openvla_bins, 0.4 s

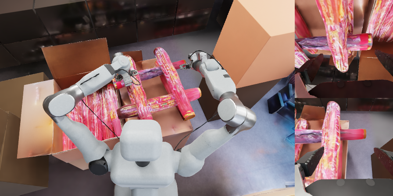R 270 -236 1227, -21 -22 95, 95 -27 15, 99. L -133 -135 1191, 0 9 100, -94 34 -3, 100. Camera 2023, -1 -51 -86

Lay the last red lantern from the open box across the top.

128 128 128 128 128 128 255 127 128 128 129 128 129 255
